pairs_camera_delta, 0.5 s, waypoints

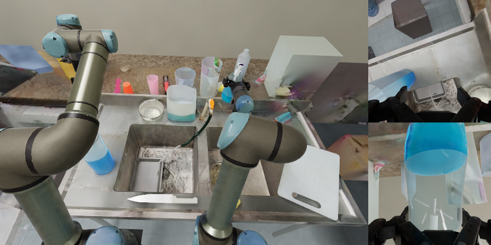R 294 -255 1053, 6 -59 80, -99 -14 -3, 83. L -446 -150 869, -7 72 69, 35 -63 69, 88. Camera 951, 3 -63 -77

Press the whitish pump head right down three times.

R: position x=+108 y=+126 z=+114 rotation rx=-0.6 ry=+4.9 rz=+6.3 grip=-39 | L: position x=+0 y=+0 z=+0 rotation rx=-0.1 ry=-0.4 rz=-0.4
